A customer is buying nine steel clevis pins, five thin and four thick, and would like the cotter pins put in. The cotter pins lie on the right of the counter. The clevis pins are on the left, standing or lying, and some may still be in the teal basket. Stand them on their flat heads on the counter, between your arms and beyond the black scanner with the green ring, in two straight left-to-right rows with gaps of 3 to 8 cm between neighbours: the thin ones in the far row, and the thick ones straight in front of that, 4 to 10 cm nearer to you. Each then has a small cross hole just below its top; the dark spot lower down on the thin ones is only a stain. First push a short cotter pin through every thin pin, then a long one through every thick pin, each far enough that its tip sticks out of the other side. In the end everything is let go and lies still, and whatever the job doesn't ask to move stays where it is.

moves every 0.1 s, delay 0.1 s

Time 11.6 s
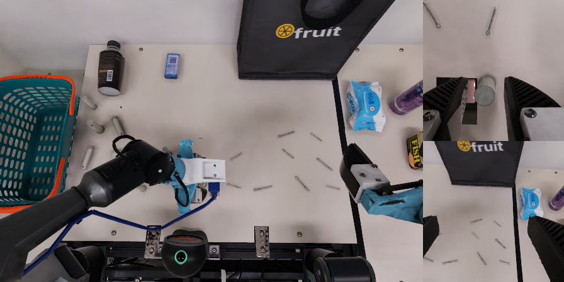C573 R565590273499564577600497503096 L496662269535594500501500400038

hold
L497488500
L494476500
L482466499500497500500
L469461498500494500500
L459472499501490500500
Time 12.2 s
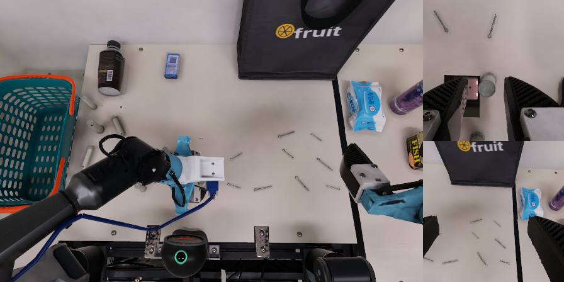C573 R565590273499564577600497503096 L494654270536593501502501400038

L453483500501487501500
L451492499501486501500
L462497498500489502500
L463502497500488501500
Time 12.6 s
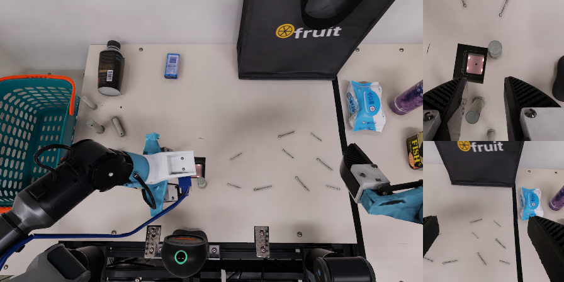C573 R565590273499564577600497503096 L481647271537593508515503401038

L460507497499485501500
L459509497499485501500
L464511497499485501500
L471512497499487501500
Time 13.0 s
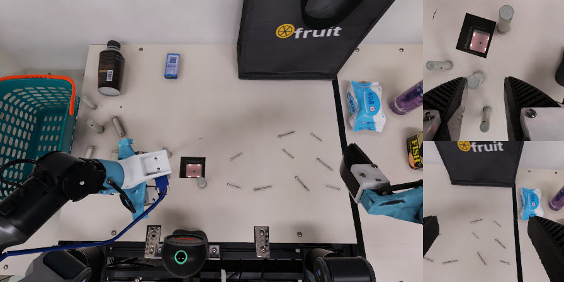C573 R565590273499564577600497503096 L470649269535593513529502404038

L475512498499488501500
L482509499499491501500
L485507499500492501500
L487507499500493500500
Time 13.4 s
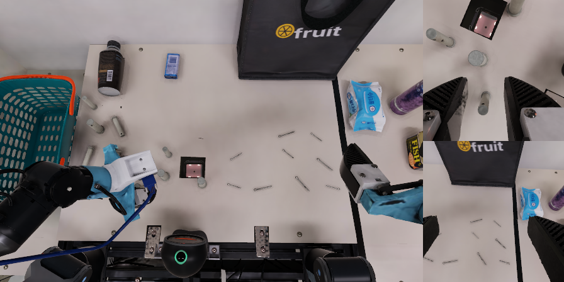C573 R565590273499564577600497503096 L463652269533593515539501408038

L487508498499493500500
L488507498499494501500
L491505498499495500500
L492505498500495500500
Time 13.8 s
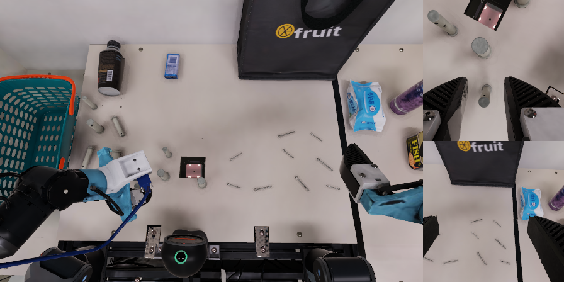C573 R565590273499564577600497503096 L460654268531594516545500411038

L491505498500495500500
L492505498499495500500
L493504499499496500500
L496502499
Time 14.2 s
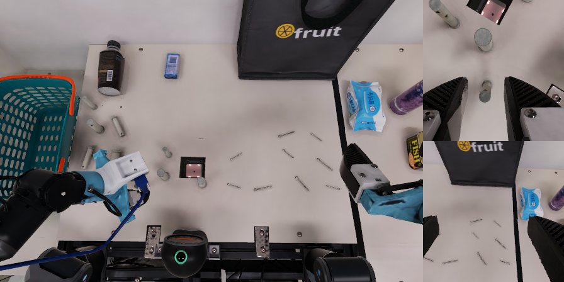C573 R565590273499564577600497503096 L458656268531594516548500412038

L497501499
L498501499
L498501499
L498501499
hold
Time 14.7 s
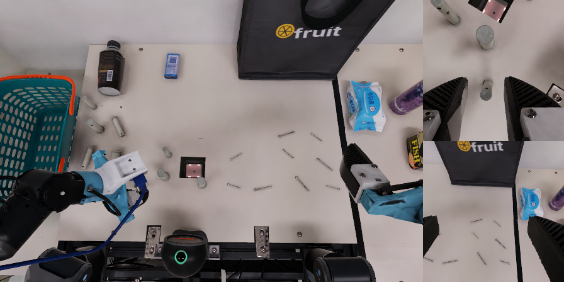C573 R565590273499564577600497503096 L457656268530594516549500413038

hold
hold
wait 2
L507503505
L514506509
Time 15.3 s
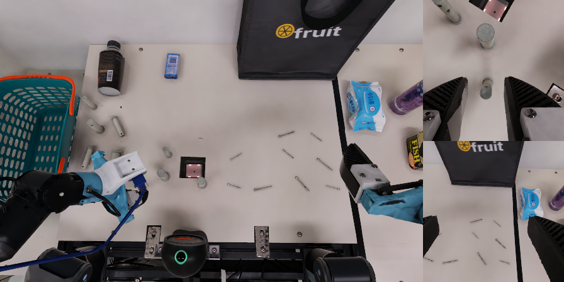C573 R565590273499564577600497503096 L457656268530594517550499413038

L520509513
L522509514
L520508514
L517507512
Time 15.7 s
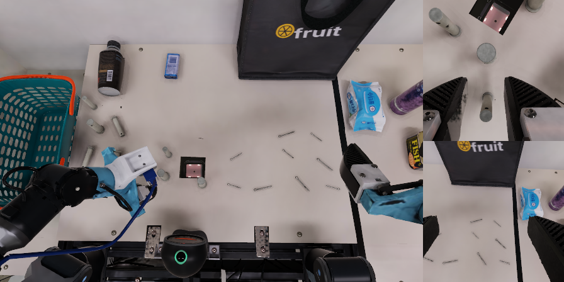C573 R565590273499564577600497503096 L462659271531594517551499414038

L514506510
L511505508
L510504507
L508504505
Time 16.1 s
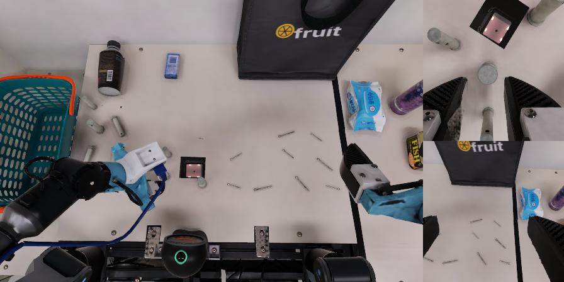C573 R565590273499564577600497503096 L466660274531594517551499414038

L507504505
L508504505
L508504506
L506503505
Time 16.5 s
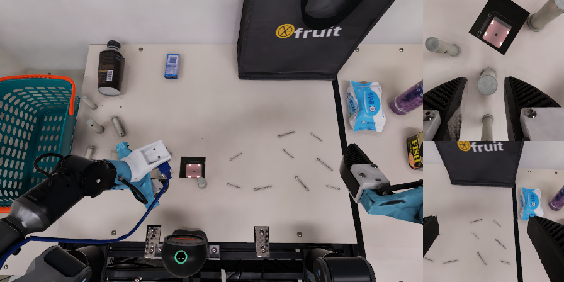C573 R565590273499564577600497503096 L468661275531594517551499414038

L504502503
L502501502
L502501502
L502501502
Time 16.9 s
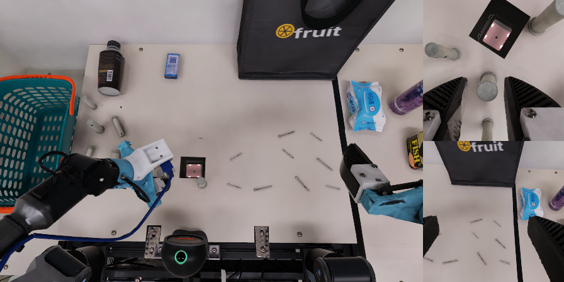C573 R565590273499564577600497503096 L469661275531594517552499414038

L502502502
L501502501
hold
hold
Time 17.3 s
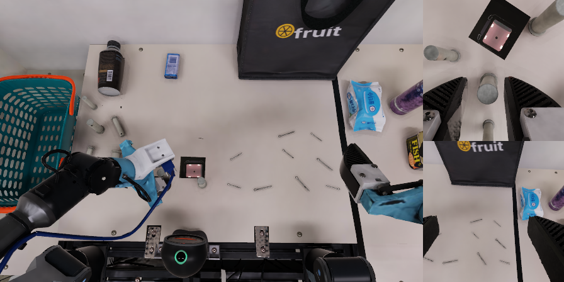C573 R565590273499564577600497503096 L469662276530594517551499414038

hold
hold
L500500500501500500462
L500500500501500500462
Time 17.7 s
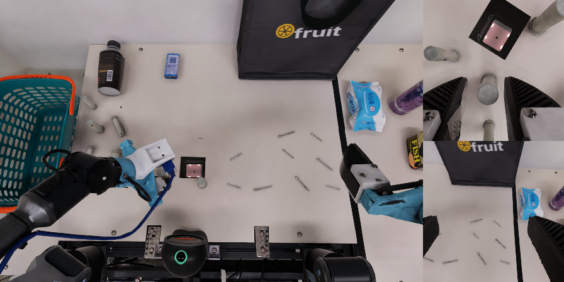C573 R565590273499564577600497503096 L469662276530594517550499414031

L500500500500499500476
L499500499500499500482
L499500499500499500481
L500500499500500500481
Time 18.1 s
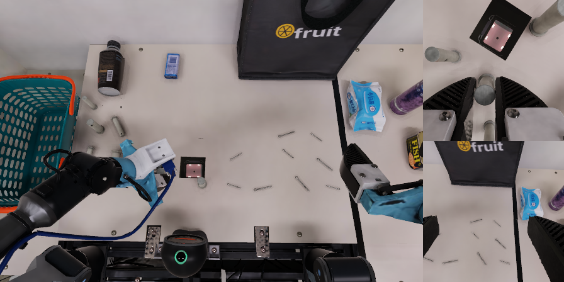C573 R565590273499564577600497503096 L469662276530594517551500414019

L500489499
L499478499
L501474497500506501490
L504473497500512501490
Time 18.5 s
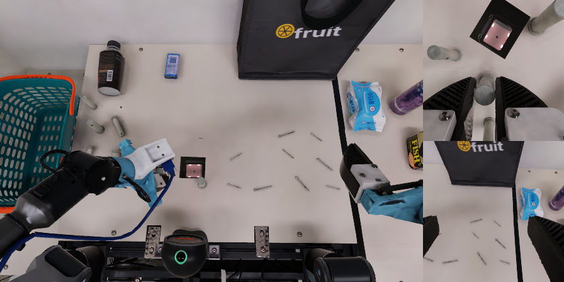C573 R565590273499564577600497503096 L469660276529594517550500414019

L507479495500519502490
L508483494500524502490
L509488493500525502490
L510492492499526501490
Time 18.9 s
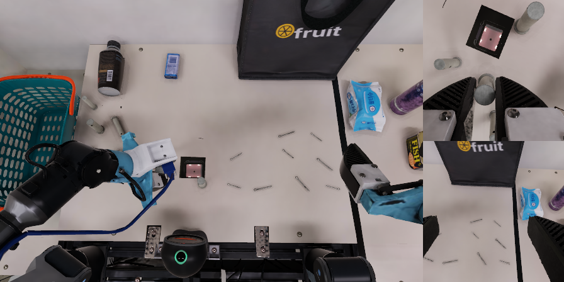C573 R565590273499564577600497503096 L471653275530595512533501406019

L510495491498526501490
L511496491498526500490
L511498491498526499490
L511499491498526499490
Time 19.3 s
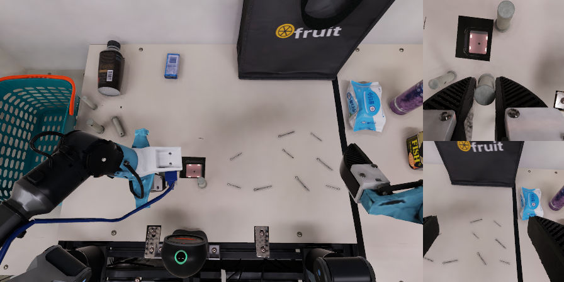C573 R565590273499564577600497503096 L473652273530595503506501400019

L511500491498525498490
L510501491498524498490
L509504491498521497490
L509506492498519497490
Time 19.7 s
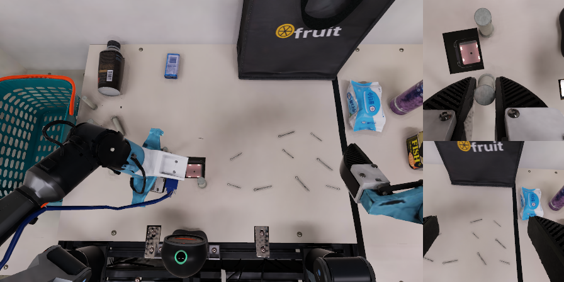C573 R565590273499564577600497503096 L476654272531595495479501402019

L507509494498514497490
L505510495498509498490
L504509496498505498490
L503509497498503498490
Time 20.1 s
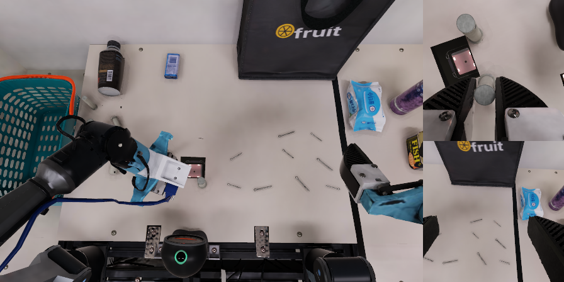C573 R565590273499564577600497503096 L477657270531594489465500406019

L503509498
L503509498
L502509498
L502508499
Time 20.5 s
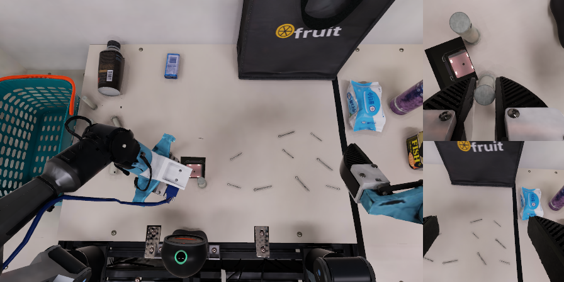C573 R565590273499564577600497503096 L478660270531594488463500407019

L501504499
L501501498
L501500498
L501500497
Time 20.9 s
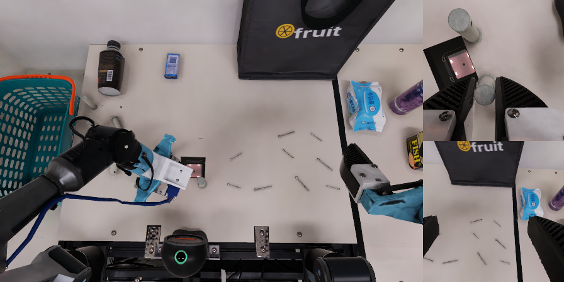C573 R565590273499564577600497503096 L478662270532594488463501407019

L501499498
L501500498
hold
hold
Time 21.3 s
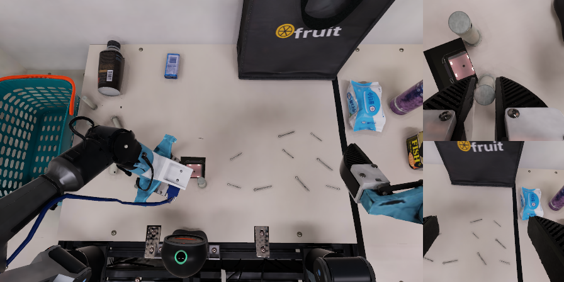C573 R565590273499564577600497503096 L478662270533594488463501407019

hold
hold
hold
hold
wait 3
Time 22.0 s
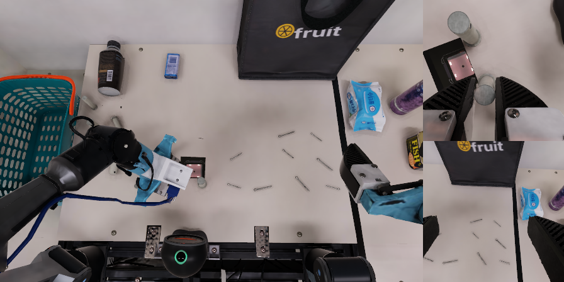C573 R565590273499564577600497503096 L478662270533594487463500407019

hold
L500500500500500501520
L500500500500500501520
L500499500500500500517
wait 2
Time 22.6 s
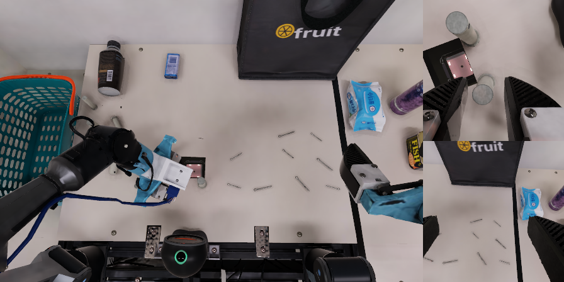C573 R565590273499564577600497503096 L478662269532594487463500407038

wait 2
L498490501
L496480502
L490472505502498500500
L484468508503496499500
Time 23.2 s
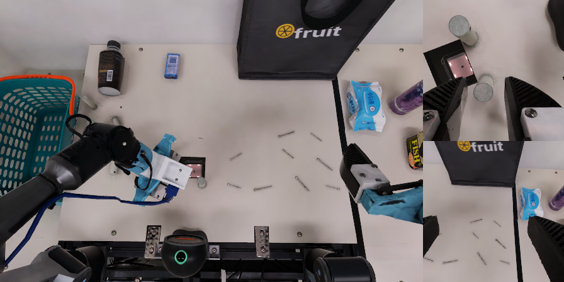C573 R565590273499564577600497503096 L478658269533594486463499407039

L476475516503491497494
L470484523503487495494
L468494529502484494500
L471499528500485493500
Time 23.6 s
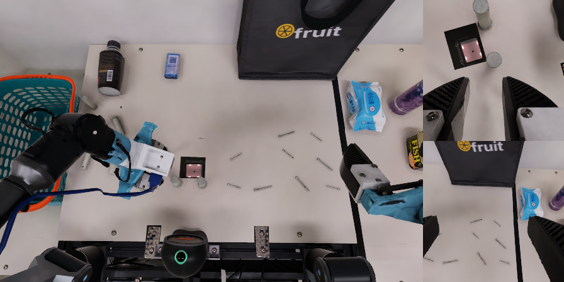C573 R565590273499564577600497503096 L470651276537593493474503404034

L479502520499489494500
L484505517498491495500
L488507514498492495500
L489507513498493495500
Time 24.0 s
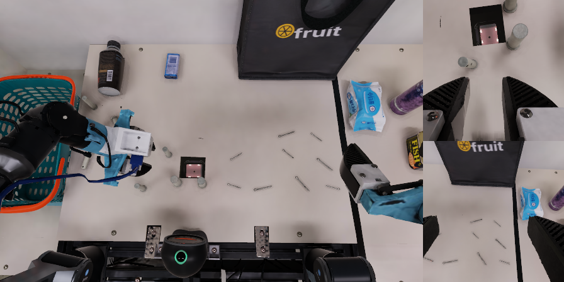C573 R565590273499564577600497503096 L462651283543590498487504401033

L493505510499495496500
L494505509499496497500
L495505509499496497500
L495505509499496497500
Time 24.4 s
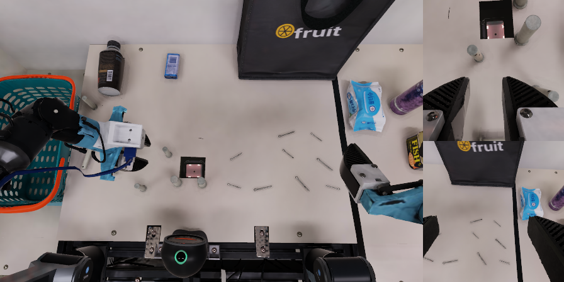C573 R565590273499564577600497503096 L460653286547589498493502400033

L495504509500496497500
L497503508500497498500
L497503508500497498500
L497503509500496498500
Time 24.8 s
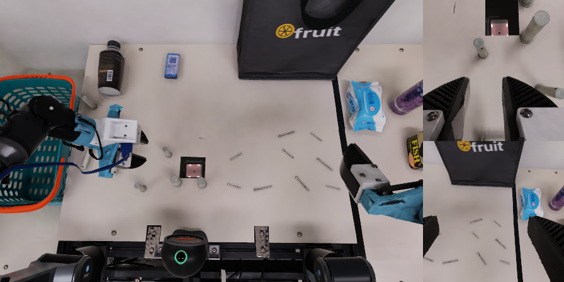C573 R565590273499564577600497503096 L458654288549587499497500400033

L497503508501496498500
L498502506501497499500
L499501505
L499502503
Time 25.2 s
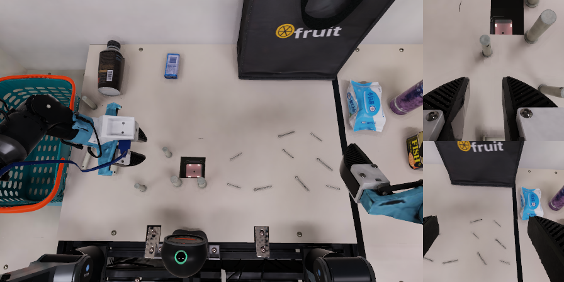C573 R565590273499564577600497503096 L457654289550587500500500400033

L499502503
L499502503
L500502503
L500501501
hold
